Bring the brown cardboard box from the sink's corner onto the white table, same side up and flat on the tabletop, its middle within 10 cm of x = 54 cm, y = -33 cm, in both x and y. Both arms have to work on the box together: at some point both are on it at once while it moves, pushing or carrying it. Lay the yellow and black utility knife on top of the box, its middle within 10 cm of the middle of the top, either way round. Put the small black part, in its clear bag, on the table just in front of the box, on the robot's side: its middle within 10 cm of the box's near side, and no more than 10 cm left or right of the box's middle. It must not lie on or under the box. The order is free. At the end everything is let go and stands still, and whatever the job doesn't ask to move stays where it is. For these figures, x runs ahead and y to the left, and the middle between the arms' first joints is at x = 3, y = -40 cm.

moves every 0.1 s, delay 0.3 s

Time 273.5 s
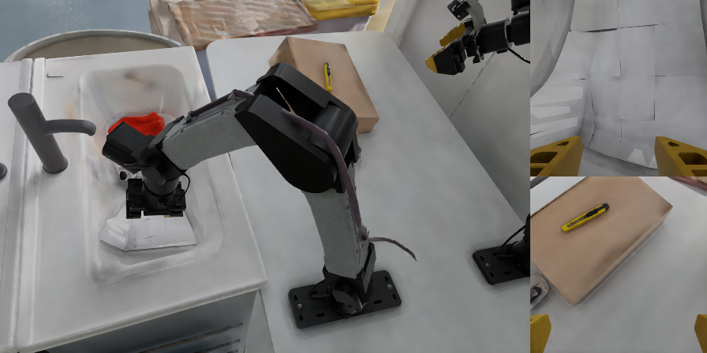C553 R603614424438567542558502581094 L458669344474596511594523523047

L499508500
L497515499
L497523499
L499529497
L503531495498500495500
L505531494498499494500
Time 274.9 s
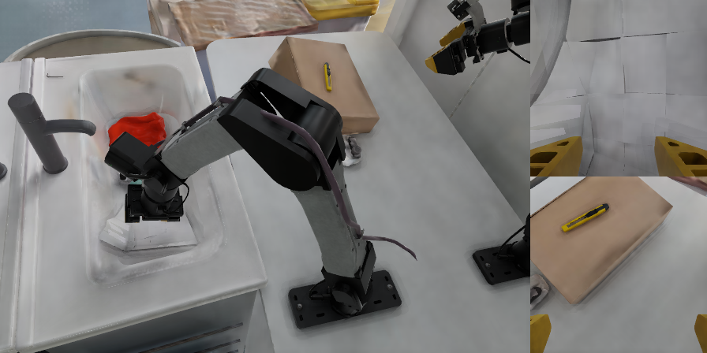C553 R603614424438567542558502581094 L455676346470595513594527523047

L504523493498499496500
L503519493498499496500
L503517493498499496500
L503516493498499496500
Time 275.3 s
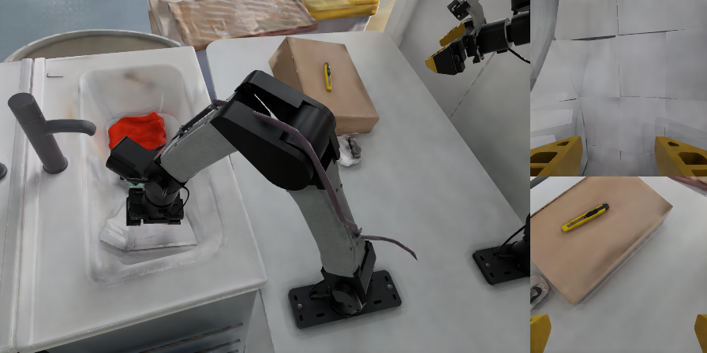C553 R603614424438567542558502581094 L455679346471595512594526523047

L503516494498499496500
L503516493498499496500
L502513495499499497500
L501508497
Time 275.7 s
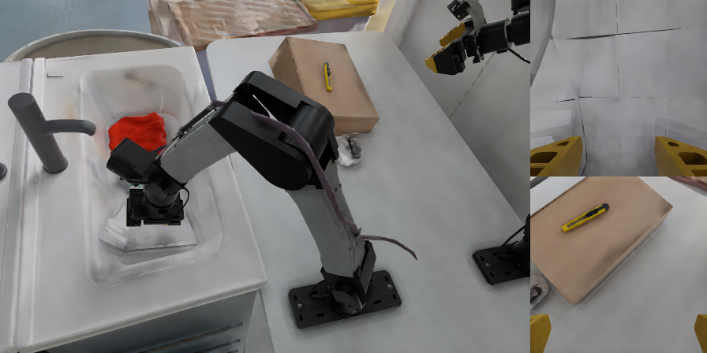C553 R603614424438567542558502581094 L456680346471595512594526523047

L500507497
L500507497
L500506497
L500506497
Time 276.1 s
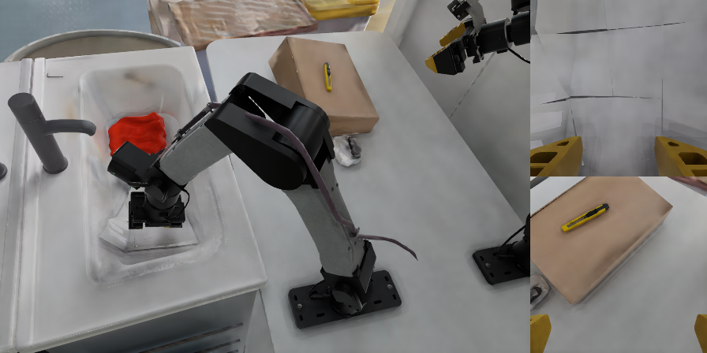C553 R603614424438567542558502581094 L456682345472595512594524522047

L500506497
L500506497
L500506497
L501506497
L500506497
L501506496
L500506495
L499505493499497499500
L497505491499495499500
L495505489499494499500
L494505486499492499500
L492505484499490499500
L492505482498489499500
L491505480497488500500
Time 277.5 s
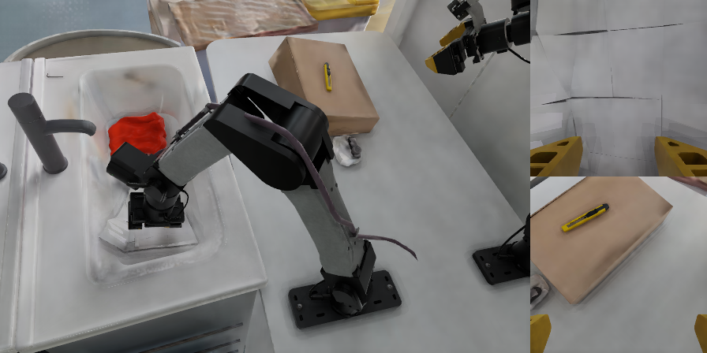C553 R603614424438567542558502581094 L456682346473595513594524523047

L492505480496489500500
L492505478496489500500
L490505475495488500500
L490505474495487500500
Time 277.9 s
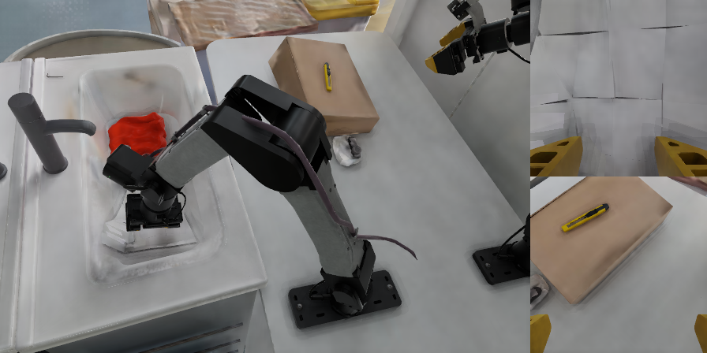C553 R603614424438567542558502581094 L455682345473595515594522527047

L489505473494487500500
L490505474494488500500
L491505474494489501500
L491505474493490501500
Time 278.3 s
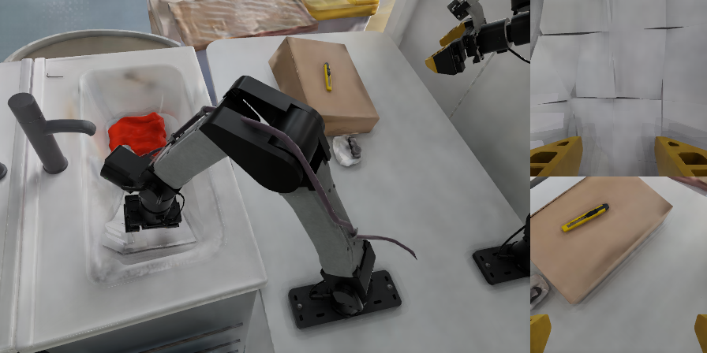C553 R603614424438567542558502581094 L454682345473595516593521530047

L492506474493490501500
L492506474493490501500
L492506474493490501500
L492506474493490501500
L492506474493490501500
L492506474493490501500
L492506474493490501500
L492506474493490501500
L492506474493490501500
L492506474493490501500
L500500500500500500500
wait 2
L499500497
L498500495
L498500494498497500500
L498500492497497500500
L497500491497496501500
L497500490497496501500
L497500488496495500500
L496500487496494500500
L496500485495493501500
L495500484495493501500
L495500482494492501500
L495500481494491501500
L494500479493491501500
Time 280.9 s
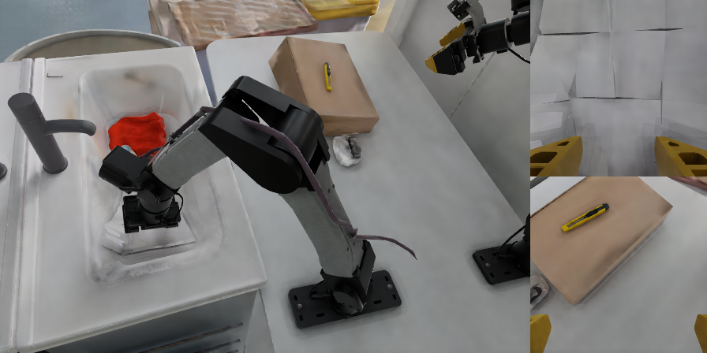C553 R603614424438567542558502581094 L454682345474595516593520532047

L494500478493491501500
L493499477493490501500
L493499478493491501500
L493500478493491501500
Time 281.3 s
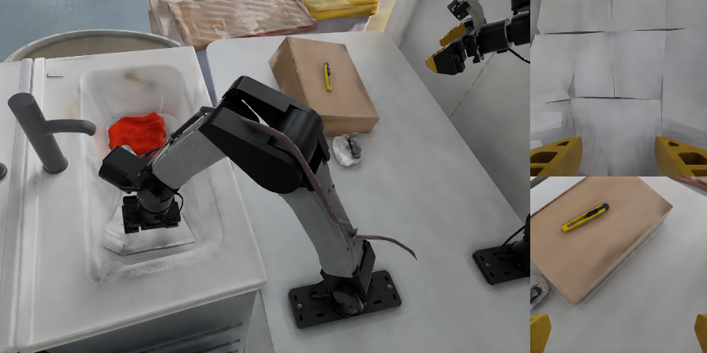C553 R603614424438567542558502581094 L454682345474595515592520533047

L494500480494492502500
L494500481494493501500
L496500481494493501500
L496500482494493501500
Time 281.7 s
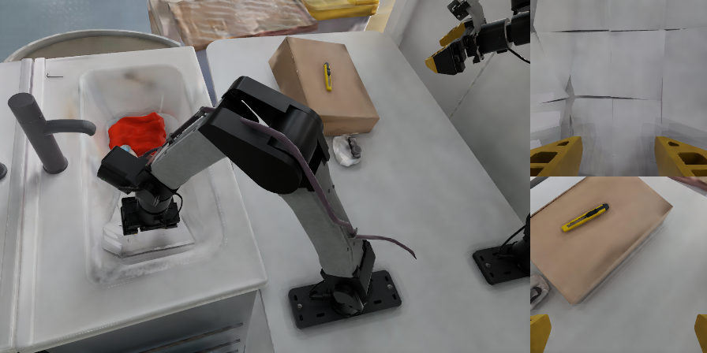C553 R603614424438567542558502581094 L453681344473595513592521534047

L496500484495494501500
L496500484495494501500
L496500485495494501500
L496500485495494501500
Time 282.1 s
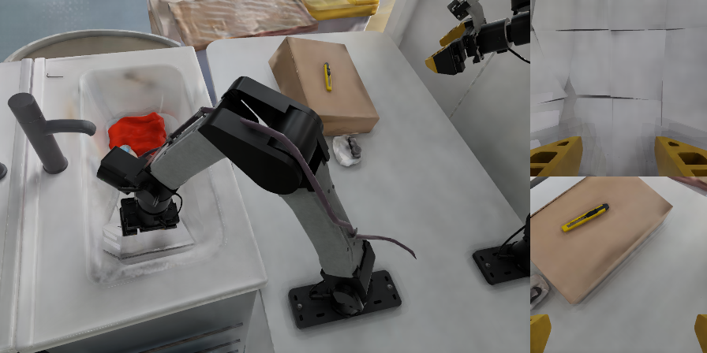C553 R603614424438567542558502581094 L453681343473595512591521535047

L496500485496495501500
L496500486496495501500
L497500486496495501500
L497501486496495500500
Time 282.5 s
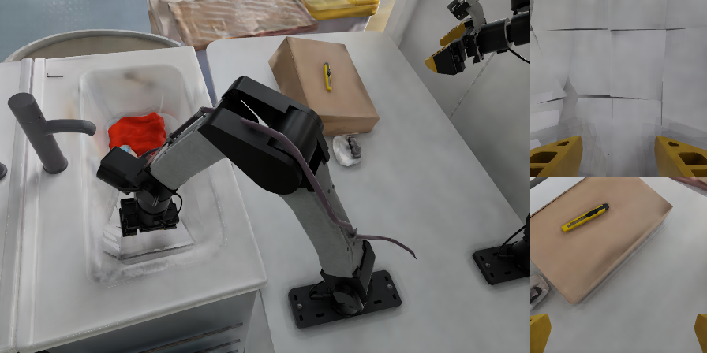C553 R603614424438567542558502581094 L453681342473595512591522536047

L498501486495495500500
L497500486496495501500
L496500486496495501500
L497501487496496501500
L498501488496496501500
L498501488496496500500
L499501487496496500500
L497501488496496501500
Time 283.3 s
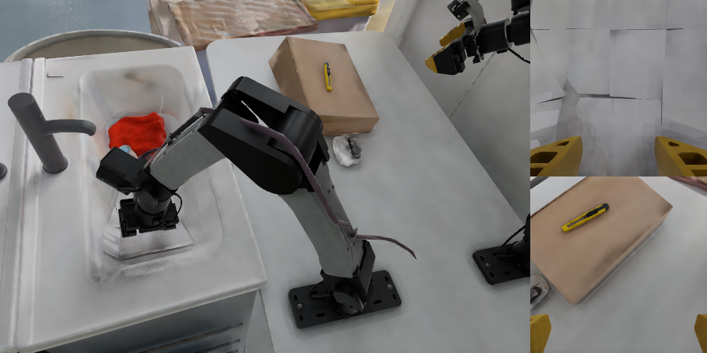C553 R603614424438567542558502581094 L453681342472596511591522536047

L497501488496496501500
L498501488496496500500
L499501488496496500500
L497501489496496501500
L498501489497496501500
L498501489497497500500
L499501488496497500500
L498501489497497500500
L498501489497497501500
L498501489497497501500
L499501489496497500500
L499501488496497500500
L499501486496497500500
L498500485497497500500
L499500484497497500500
L498500483497497501500
L499500482496497501500
L500501480496497500500
L501501479495497500500
L501501480495497500500
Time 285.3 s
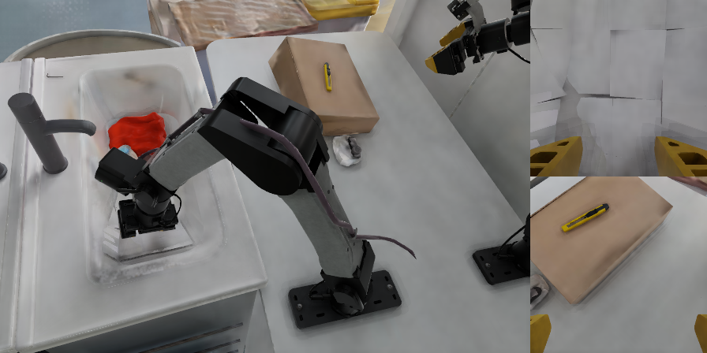C553 R603614424438567542558502581094 L452681342472595511590522537047

L501501480495497500500
L501498482495497500500
L501495483495497500500
L500489485495497501500
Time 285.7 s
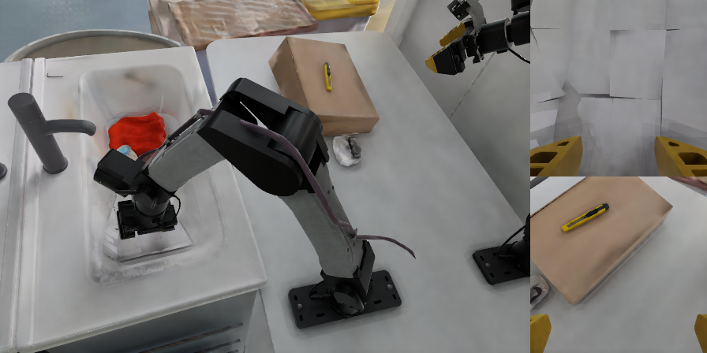C553 R603614424438567542558502581094 L452681341473595512590521537047

L500483488495497501500
L501471493496498502500
L501458499498499503500
L500442508501500505500
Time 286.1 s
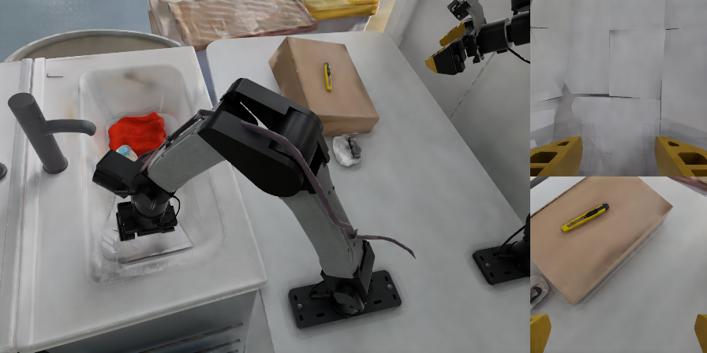C553 R603614424438567542558502581094 L453681339473596510590521538047

L497429516504500508500
L490438520506501510500
L486453521507501511500
L490469521506502508500
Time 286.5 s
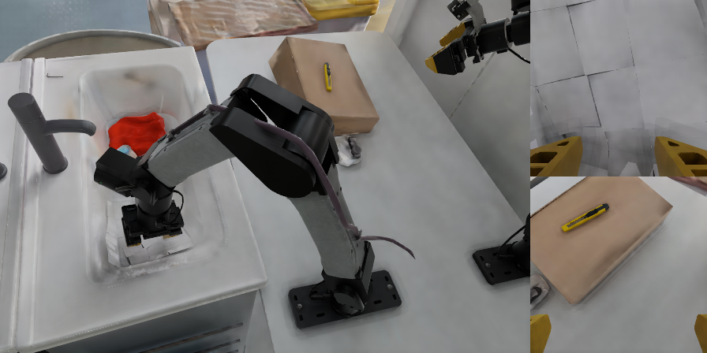C553 R603614424438567542558502581094 L458675334481598501591517539047

L495475519505503506500
L495475520506504506500
L494475520506504506500
L494477518505503506500
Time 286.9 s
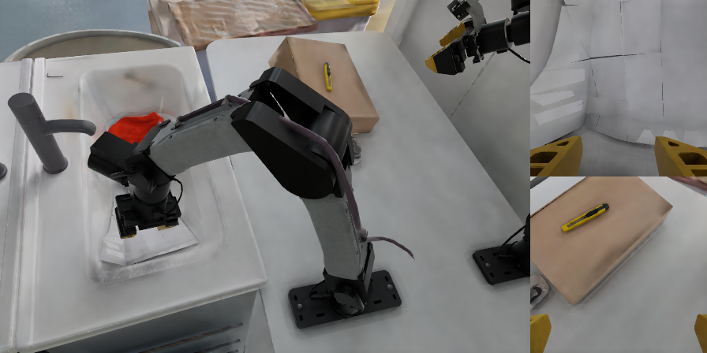C553 R603614424438567542558502581094 L457668334478597500589520541047

L495483513505502504500
L499492508503501502500
L501499503
L501501502
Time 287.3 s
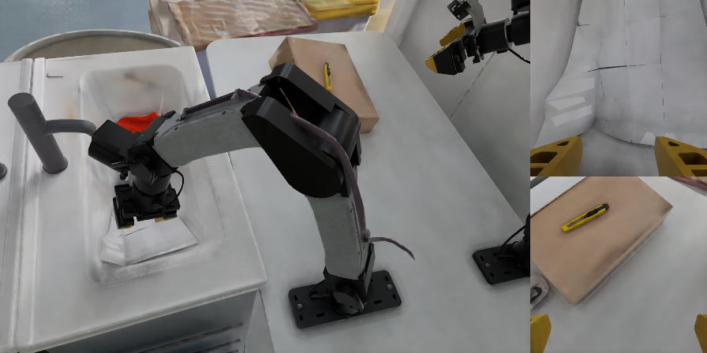C553 R603614424438567542558502581094 L455663337473596503589524540047

hold
hold
hold
hold
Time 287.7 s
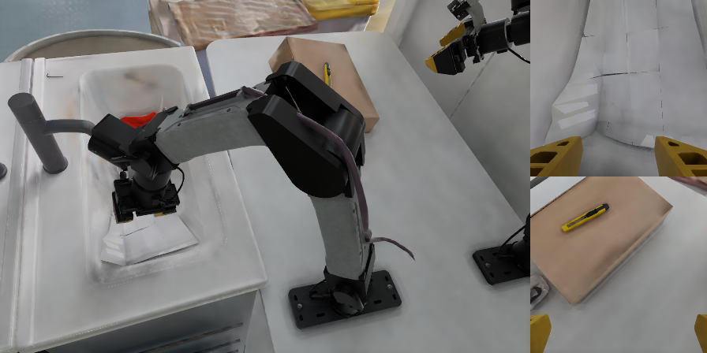C553 R603614424438567542558502581094 L455661339472596505589524540047

L502493500
L504485500
L508467501
L507451504
L508440507502501503500
L509437509503501503500
L518442511504503501500
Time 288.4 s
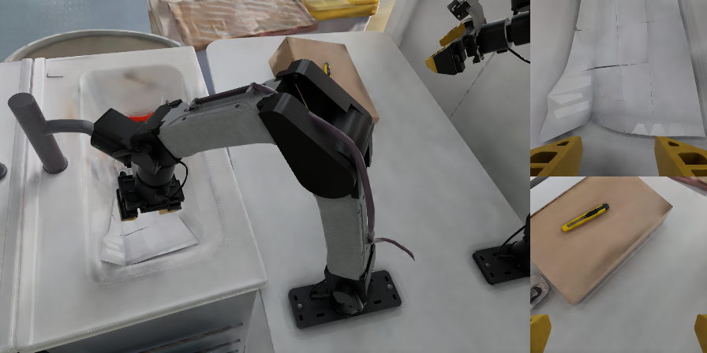C553 R603614424438567542558502581094 L459656339475597504590521539047

L523447515505505500500
L532454519507507498500
L537458523509509497500
L538468523510510495500
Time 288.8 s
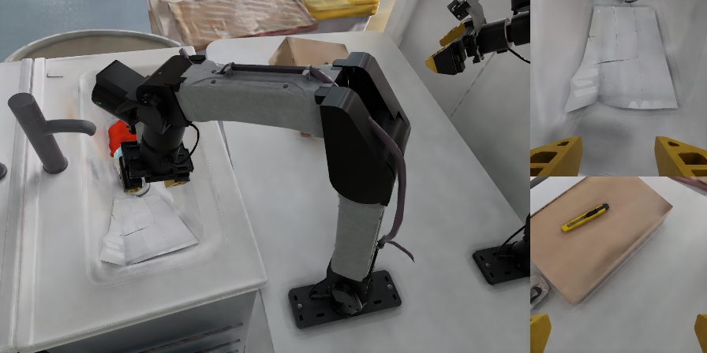C553 R603614424438567542558502581094 L464636341474596507590521537047

L535475523511510495500
L532482521510509495500
L533484521509510495500
L536484521509510494500
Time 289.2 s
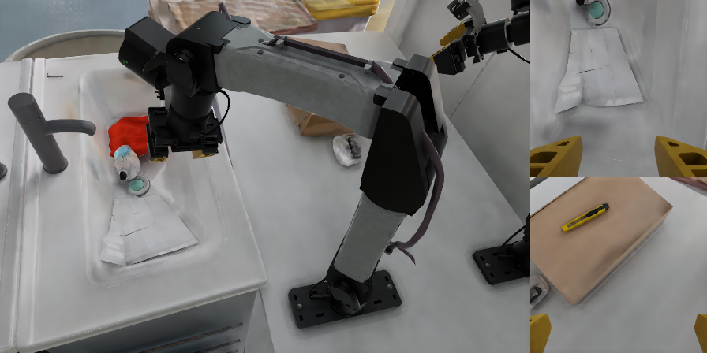C553 R603614424438567542558502581094 L477622348479596517594516530047

L535484520509510494500
L531486518508509494500
L526488516507507495500
L521490514506506496500
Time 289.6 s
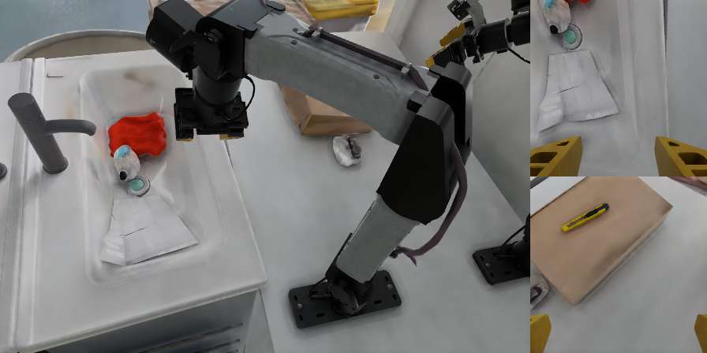C553 R603614424438567542558502581094 L488616354485595528597509520047

L518491511505504496500
L515492508504504497500
L510494506503503497500
L508495506502502498500
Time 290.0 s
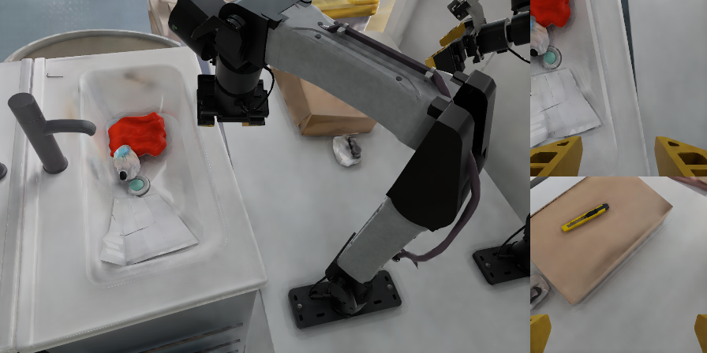C553 R603614424438567542558502581094 L496613359492593536599504513047

L508496506502502498500
L509496505502502498500
L508495504502502498500
L508495504502502498500
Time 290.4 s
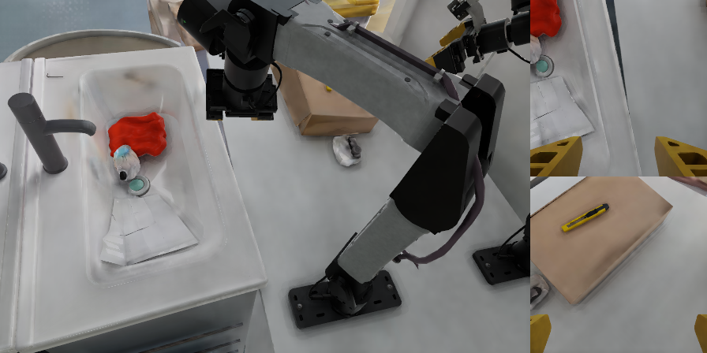C553 R603614424438567542558502581094 L499611361494592539599502510047

L506497504501502498500
L504498503
L502499502
hold
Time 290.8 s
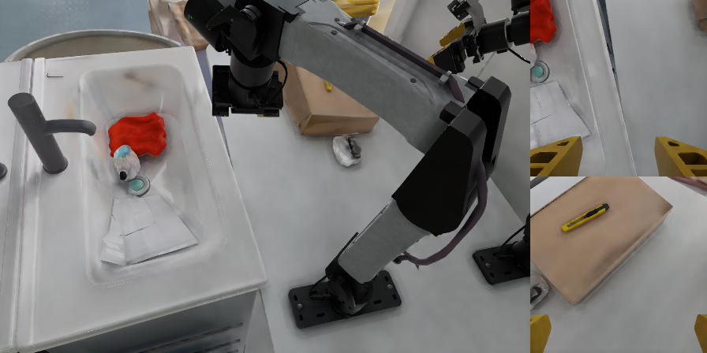C553 R603614424438567542558502581094 L502610362496591541600501508047

hold
hold
hold
hold
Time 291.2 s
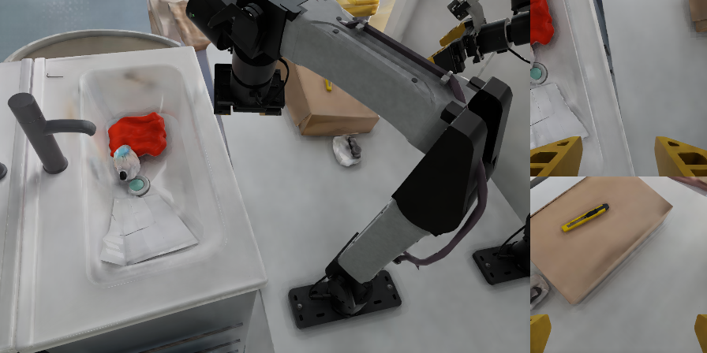C553 R603614424438567542558502581094 L502609363497591541600500507047

hold
hold
hold
hold
L499502500
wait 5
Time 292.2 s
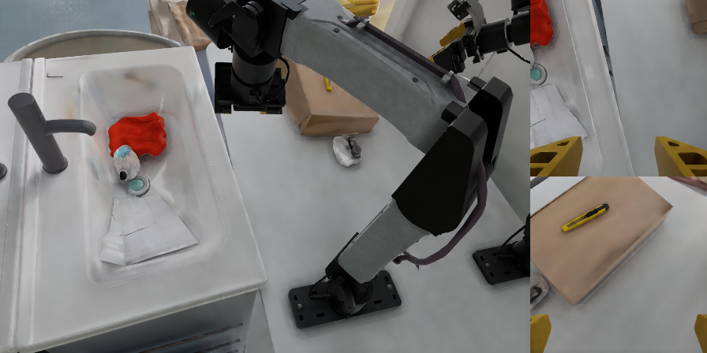C553 R603614424438567542558502581094 L503609363497591541600500507047

hold
hold
hold
hold
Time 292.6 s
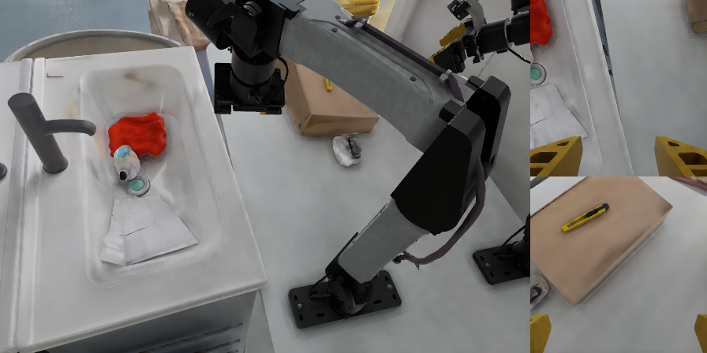C553 R603614424438567542558502581094 L503609363497591541600500507047

done
